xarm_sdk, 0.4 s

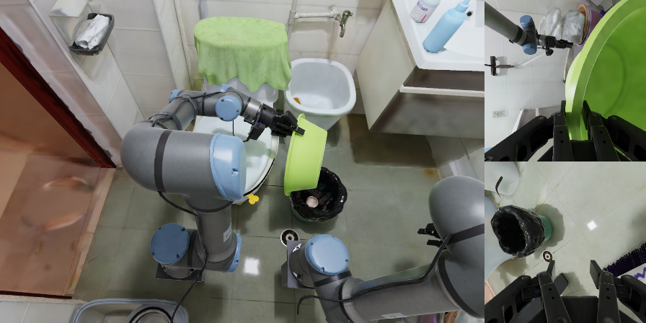R 120 -663 442, 27 35 -90, -55 -71 -44, 53. L 409 -164 645, -25 -92 -31, 7 30 -95, 24. Camera -160 21 1427, 49 1 -87, 6 -100 2
right.set_servo_cartesian([120.2, -663.0, 441.8, -153.6, 0.1, -37.9])
right.set_gripper_position(510)
left.set_servo_cartesian([409.4, -164.3, 645.4, -107.8, -0.7, 164.8])
left.set_gripper_position(237)

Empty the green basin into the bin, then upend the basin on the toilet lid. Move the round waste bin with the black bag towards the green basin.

right.set_servo_cartesian([120.2, -662.8, 441.8, -153.6, 0.1, -37.9])
right.set_gripper_position(506)
left.set_servo_cartesian([427.1, -84.1, 690.3, -97.9, -0.3, 168.0])
left.set_gripper_position(0)
